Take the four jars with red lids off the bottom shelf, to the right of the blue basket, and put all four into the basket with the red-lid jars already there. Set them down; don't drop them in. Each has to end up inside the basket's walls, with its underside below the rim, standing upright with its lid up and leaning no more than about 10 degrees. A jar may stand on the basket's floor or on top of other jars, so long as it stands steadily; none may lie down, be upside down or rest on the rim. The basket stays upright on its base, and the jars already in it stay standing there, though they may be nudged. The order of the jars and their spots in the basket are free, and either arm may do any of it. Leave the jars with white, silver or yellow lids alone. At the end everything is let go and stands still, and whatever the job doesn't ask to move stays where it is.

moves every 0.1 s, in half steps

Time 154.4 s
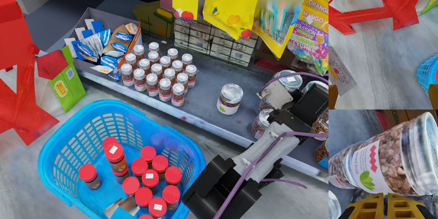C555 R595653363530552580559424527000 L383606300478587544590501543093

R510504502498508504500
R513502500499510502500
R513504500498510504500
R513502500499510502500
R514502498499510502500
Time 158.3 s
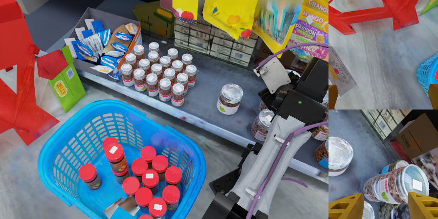C555 R576635361507560580579448532045 L383606300478587544590501543093

R443540481458516553515
R442530482456518548525
R441524484453522545518
R439508494457522536528
R441494504462522526519
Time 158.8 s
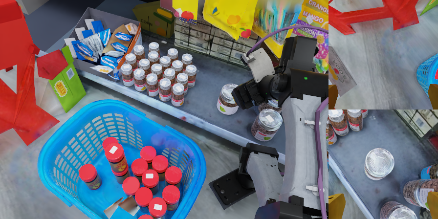C555 R560636361486576563588479544086 L383606300478587544590501543093

R458490505469522519511
R460484510476524513500
R457482511482522510500
R446476517486518507500
R465484515488518503500
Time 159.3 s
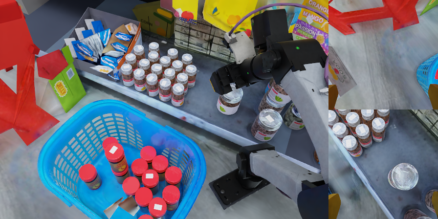C555 R545629365478581555589493546092 L383606300478587544590501543093

R467486514490520502500
R460484510492518503500
R443478509494514504500
R458480510497514503500
R458486505496514500500
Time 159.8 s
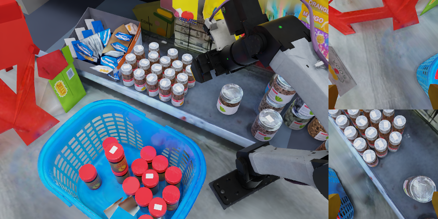C555 R533624368474581552589499546092 L383606300478587544590501543093

R458492501496512500500
R452488498498508499500
R462490500498510499500
R477496503499512497500
R485502500498510495500
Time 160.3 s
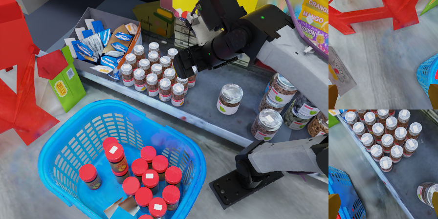C555 R522621368471582550588502548092 L383606300478587544590501543093

R491506496498508495500
R493510497499506493500
R495510496499506493500
R496510498499506493500
R496508498499504493500
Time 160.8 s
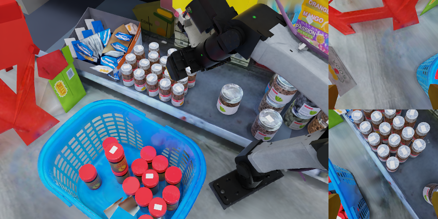C555 R517621367470582548587503549092 L383606300478587544590501543093

R496508498499504493500
R498508499499504493500
R504508500499506493500
R510508502501508494500
R513508501501508494500
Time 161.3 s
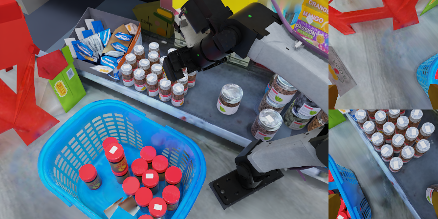C555 R515621366469583547586504551092 L383606300478587544590501543093

R513508501502508492500
R513508501502508492500
R511508501501506494500
R511508501500504496500
R506506501
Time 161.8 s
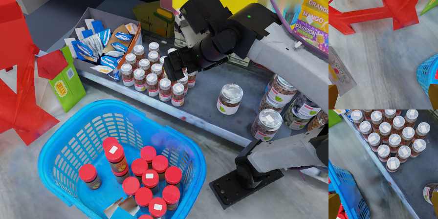C555 R516621366472583549588501548092 L383606300478587544590501543093

R504506500
R503506499
R503506499
R501506498
R501506498
R501506498
R501506498
R501504498
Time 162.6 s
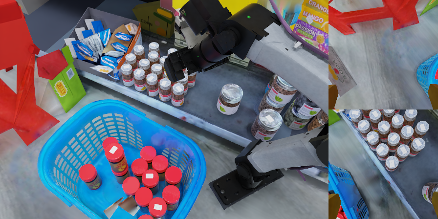C555 R516622366473583549588500548092 L383606300478587544590501543093

hold
hold
hold
hold
hold
